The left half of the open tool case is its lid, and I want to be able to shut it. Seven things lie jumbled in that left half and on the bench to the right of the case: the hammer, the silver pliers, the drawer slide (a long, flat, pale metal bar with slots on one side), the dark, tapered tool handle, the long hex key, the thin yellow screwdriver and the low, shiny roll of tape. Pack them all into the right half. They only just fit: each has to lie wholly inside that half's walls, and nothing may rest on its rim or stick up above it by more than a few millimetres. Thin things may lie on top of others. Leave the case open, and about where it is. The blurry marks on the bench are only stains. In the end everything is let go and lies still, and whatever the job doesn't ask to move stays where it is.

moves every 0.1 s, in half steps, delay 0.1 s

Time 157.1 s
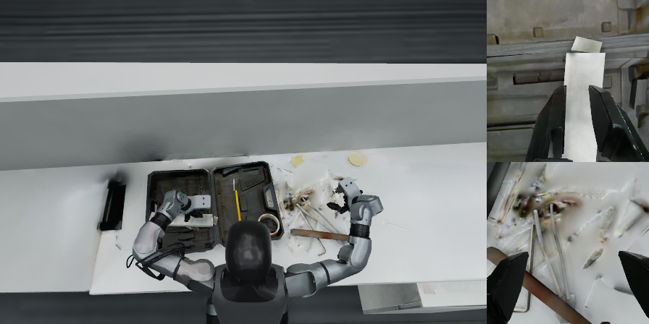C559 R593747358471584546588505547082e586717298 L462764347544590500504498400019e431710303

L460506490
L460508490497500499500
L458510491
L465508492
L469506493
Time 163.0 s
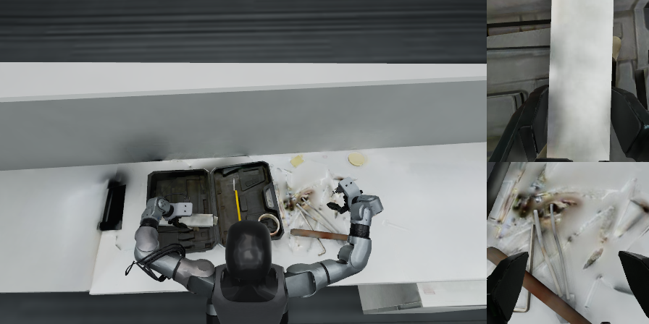C559 R593747358471584546588505547082e586717298 L447776345547588498499498400049e431716303

L499502498500500500460
hold
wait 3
L499486498
L499472498
L514444508499490498490
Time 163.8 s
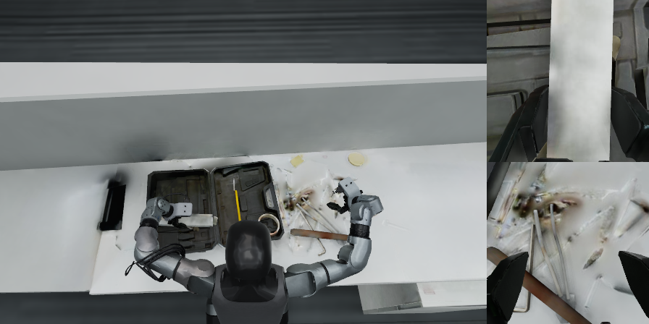C559 R593747358471584546588505547082e586717298 L447776345547588497500497400049e431716303

L531424520501480497490
L548442529502468495490
L556472528500462496490
L559490531501458497490
L558490533502458499490
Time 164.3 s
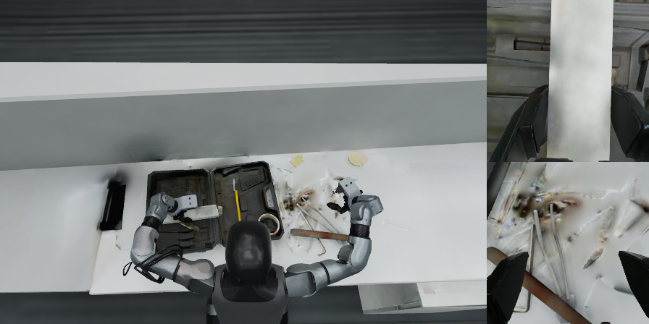C559 R593747358471584546588505547082e586717298 L454767349547588506520496402049e430711301

L559492535502458499490
L558492533504458499490
L558490533504458499490
L560488533504458499490
L560488533504458499490
